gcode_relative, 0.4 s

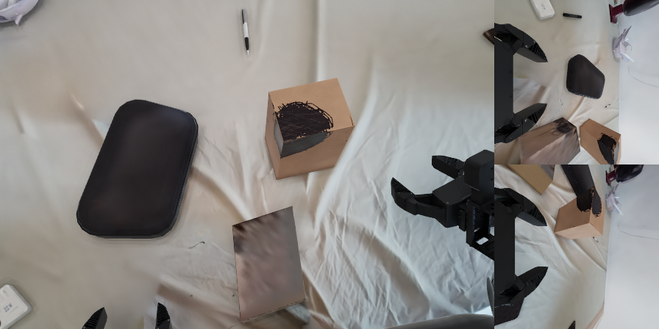R 372 -330 147, 79 21 -57, 25 -97 -2, 91. L 251 226 123, 77 -14 -62, -16 -99 2, 92. Camera 151 45 904, 37 -9 -92, -23 -97 0

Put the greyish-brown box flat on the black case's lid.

T1 G91 G1 X-19.1 Y26.4 Z-10.6 A11.8 B6.2 C-3.4 S19.1
T2 G91 G1 X2.6 Y-17.2 Z-6.1 A-9.0 B4.1 C6.4 S65.9
